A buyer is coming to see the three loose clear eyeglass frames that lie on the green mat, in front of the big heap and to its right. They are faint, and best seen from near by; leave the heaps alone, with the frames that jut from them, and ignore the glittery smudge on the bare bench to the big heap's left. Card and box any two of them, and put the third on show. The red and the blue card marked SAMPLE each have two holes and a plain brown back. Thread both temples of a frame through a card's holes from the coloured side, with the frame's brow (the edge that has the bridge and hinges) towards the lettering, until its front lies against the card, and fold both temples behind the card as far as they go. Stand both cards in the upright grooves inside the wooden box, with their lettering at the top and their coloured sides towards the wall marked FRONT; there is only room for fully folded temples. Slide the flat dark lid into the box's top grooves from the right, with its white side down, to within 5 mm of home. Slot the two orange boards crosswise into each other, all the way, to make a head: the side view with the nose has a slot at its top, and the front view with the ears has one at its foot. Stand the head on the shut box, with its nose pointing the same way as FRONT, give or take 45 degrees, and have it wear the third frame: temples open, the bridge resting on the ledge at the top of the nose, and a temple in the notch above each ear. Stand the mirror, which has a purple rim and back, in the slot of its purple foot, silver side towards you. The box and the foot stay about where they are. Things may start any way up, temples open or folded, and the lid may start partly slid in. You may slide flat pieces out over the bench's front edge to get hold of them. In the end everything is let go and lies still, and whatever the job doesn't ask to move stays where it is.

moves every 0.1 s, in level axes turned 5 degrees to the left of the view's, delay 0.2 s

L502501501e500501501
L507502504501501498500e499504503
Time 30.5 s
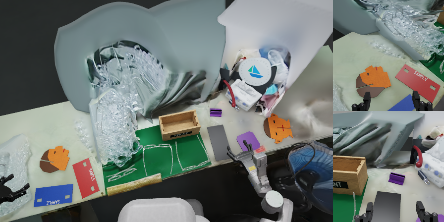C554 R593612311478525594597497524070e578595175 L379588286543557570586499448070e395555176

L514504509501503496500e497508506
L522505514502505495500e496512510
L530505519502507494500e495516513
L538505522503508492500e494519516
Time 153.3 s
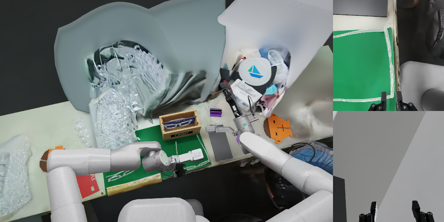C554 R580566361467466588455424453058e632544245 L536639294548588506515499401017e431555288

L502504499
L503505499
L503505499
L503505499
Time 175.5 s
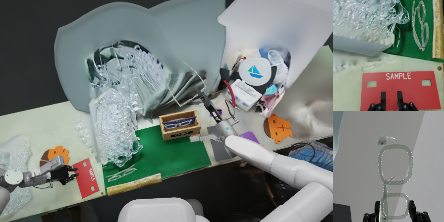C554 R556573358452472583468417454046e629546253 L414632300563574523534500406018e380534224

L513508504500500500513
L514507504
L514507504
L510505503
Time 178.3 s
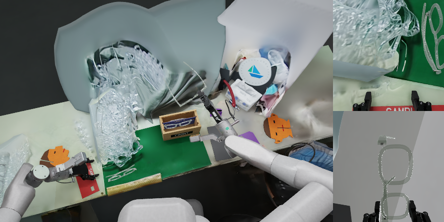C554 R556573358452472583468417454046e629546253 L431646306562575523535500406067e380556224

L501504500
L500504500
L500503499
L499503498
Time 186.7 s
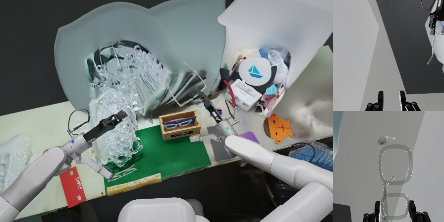C554 R556573358452472583468417454046e629546253 L482540323585477548510595529027e380537228

L459543508490487492500e499541468
L454551505489485492500e503543460
L451557501488483493500e508542454
L448563494487482493500e514538447
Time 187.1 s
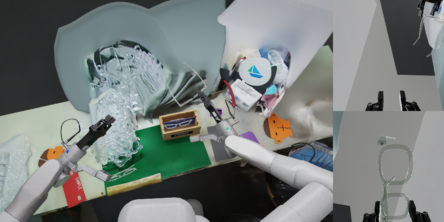C554 R556573358452472583468417454046e629546253 L466556326573476564515597519027e381551216

L445569486485480494500e521533442
L444574479484479495500e528526438
L445575469483478496500e534519437
L447575460482478497500e540510437
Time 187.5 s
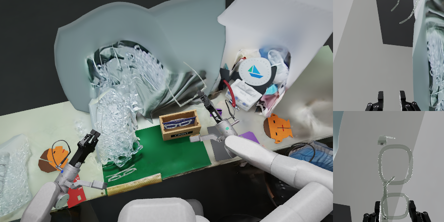C554 R556573358452472583468417454046e629546253 L443587319548488587519598503027e390565191

L450573451482478498500e544502439
L453568445482478499500e547495444
L457563439482479500500e549489450
L463556436483481501500e549484457
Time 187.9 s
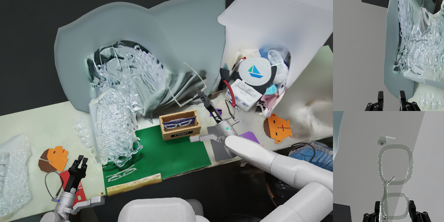C554 R556573358452472583468417454046e629546253 L423615300520511597522596485027e407566169

L468548436483483502500e547482465
L473540439485485502500e543481472
L478531445487486502500e538482479
L483524454489489501500e531484485
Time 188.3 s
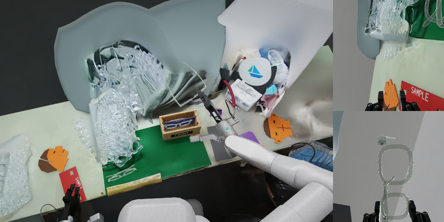C554 R556573358452472583468417454046e629546253 L413632278500530595524592471027e423561156

L489516466492492501500e523488490
L493508479496496501500e514493495
L497504491e506497498
L498501497
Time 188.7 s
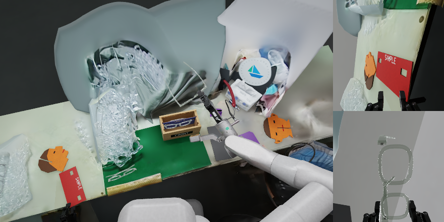C554 R556573358452472583468417454046e629546253 L408639264489541591527589463027e433557151

hold
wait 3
L499503497504500503500
L498506494508501505500
L499510494508501504500
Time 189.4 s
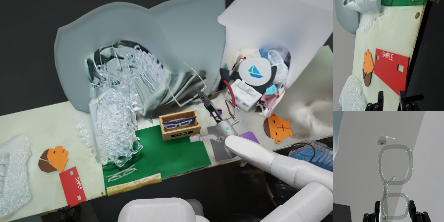C554 R556573358452472583468417454046e629546253 L407639262488537592523591467027e435558151

L498509496507501505494e511520503
L498507497507501505494e510520503
L496506497507500504495
L498507498506501503500
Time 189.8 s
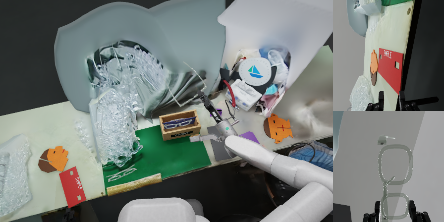C554 R556573358452472583468417454046e629546253 L406642260487527596516596475022e437563151

L499507499506501503500
L500506500505501503500
L500505501505501503500
L499504501505501503500
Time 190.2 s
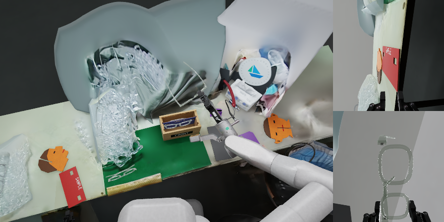C554 R556573358452472583468417454046e629546253 L405644259487518598511598483021e437569153

L499505501504501503500
L499505501504501503500
L499505502504500503500
L499505502504500503500
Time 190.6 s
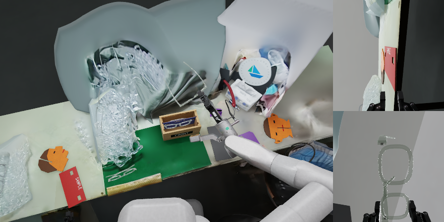C554 R556573358452472583468417454046e629546253 L405645259488510599506599490021e437574155

L499504502504501502500e492509507
L499505502504501502500e491509507
L499505502504501503500
L500505502505501503500
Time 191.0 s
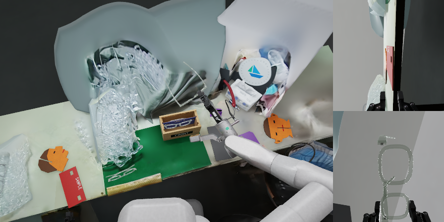C554 R556573358452472583468417454046e629546253 L404647259488505599503600496021e436577157

L499503502503501502500
L500502502
hold
hold
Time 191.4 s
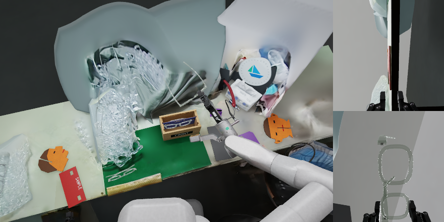C554 R556573358452472583468417454046e629546253 L404648259489500599500600500021e434580160

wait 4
L500500504500500500494
L499500507501500500494
L499499508501500500495
L499500507
L500500506
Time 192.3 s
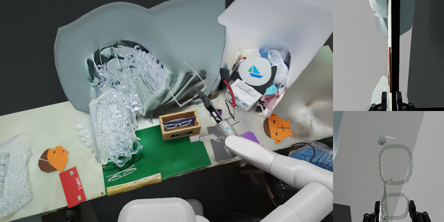C554 R556573358452472583468417454046e629546253 L404648261489500599500600500015e434581160

L500499505
L500499505
L499499505
L499499505
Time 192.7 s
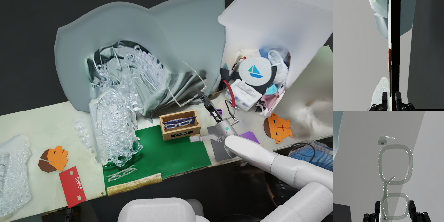C554 R556573358452472583468417454046e629546253 L404648263489500599500600500014e434582161

L499499505
L499499505
L499499505
L499499504
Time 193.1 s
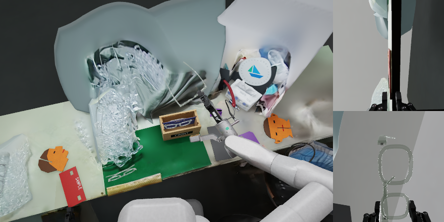C554 R556573358452472583468417454046e629546253 L404648265490500599500600500014e434583161

L499499505
L499499505
L499499505
L499499504
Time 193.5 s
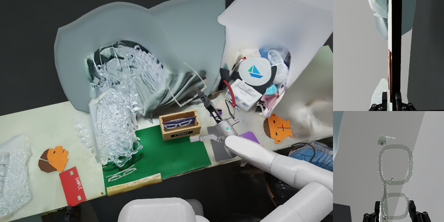C554 R556573358452472583468417454046e629546253 L404648267490500599500600500014e433583162

L499499503500500501487
L499499503501500501487
L500499502501500500495
hold
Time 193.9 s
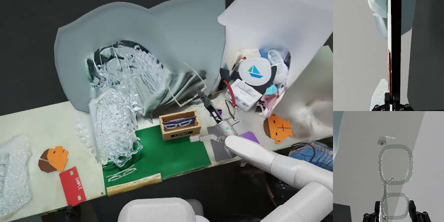C554 R556573358452472583468417454046e629546253 L403648267490499599499600501002e433583162

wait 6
L500499499
L500499497
L501500496
L501500494
L501501493
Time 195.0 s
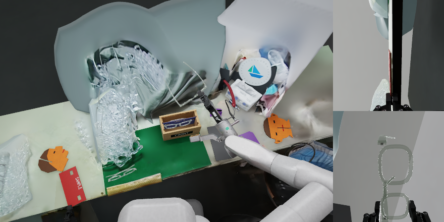C554 R556573358452472583468417454046e629546253 L404647267489499599500600501002e433583162

L501501492
L501501493
L501501493
L501501493
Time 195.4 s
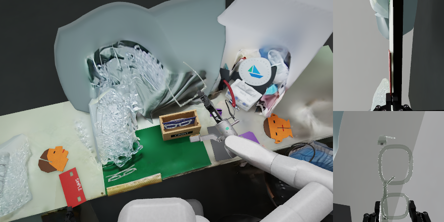C554 R556573358452472583468417454046e629546253 L404647265489499599499600501002e434583161

L501502494499500500514
L501502496499500500511
L500501497500500500508
L500501498
